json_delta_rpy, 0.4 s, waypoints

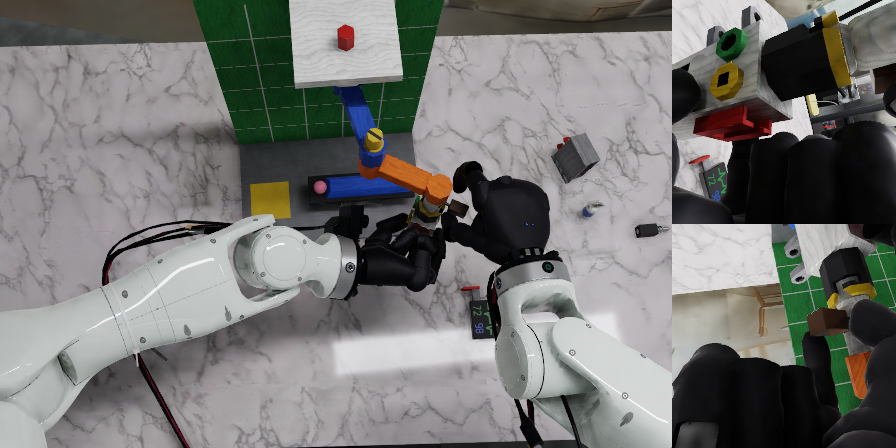R 449 -177 277, 34 69 -64, -91 40 -5, 25, tips -15 -139 196, -4 -167 190, -30 -137 94, -13 -136 82, 2 -128 80. L 448 -149 178, 82 -33 -46, -38 -92 -2, 33, tips -36 144 188, -25 178 183, -29 139 86, -18 136 76, 1 130 70. Camera 165 -24 1124, 29 0 -96, -2 -100 0

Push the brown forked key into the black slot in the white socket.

{"right": {"position": {"x": -4.7, "y": -9.5, "z": 8.6}, "rotation": {"roll": 0.0, "pitch": 0.1, "yaw": 0.0}, "grip": 0.32, "thumb": {"thumb_x": 0.4, "thumb_y": -0.4, "thumb_z": -0.2}}, "left": {"position": {"x": 0.2, "y": 0.2, "z": -0.2}, "grip": 0.00, "thumb": {"thumb_x": -0.3, "thumb_y": 0.3, "thumb_z": -0.2}, "index": {"index_x": -0.1, "index_y": 0.2, "index_z": 0.1}}}
